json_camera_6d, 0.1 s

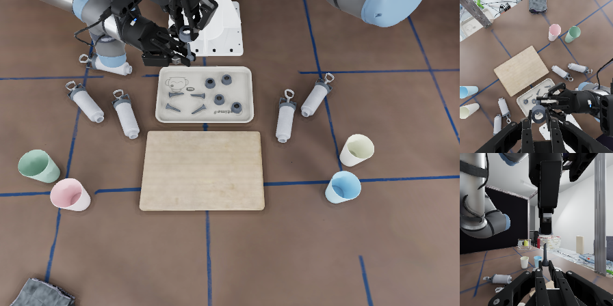R -97 -221 687, 85 50 -19, -53 76 -37, 19. L -88 -252 607, -4 42 91, -84 -50 19, 32. Camera 809, 4 -41 -91
{"right": {"position": [-0.097, -0.221, 0.687], "rotation": [0.035, -0.416, -0.909, -0.531, 0.762, -0.370], "gripper": 0.019}, "left": {"position": [-0.088, -0.252, 0.607], "rotation": [-0.534, 0.760, -0.370, -0.845, -0.498, 0.195], "gripper": 0.032}}

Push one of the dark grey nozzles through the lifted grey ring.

{"right": {"position": [-0.098, -0.220, 0.687], "rotation": [0.034, -0.420, -0.907, -0.532, 0.761, -0.372], "gripper": 0.000}, "left": {"position": [-0.088, -0.252, 0.607], "rotation": [-0.534, 0.760, -0.370, -0.845, -0.498, 0.195], "gripper": 0.000}}
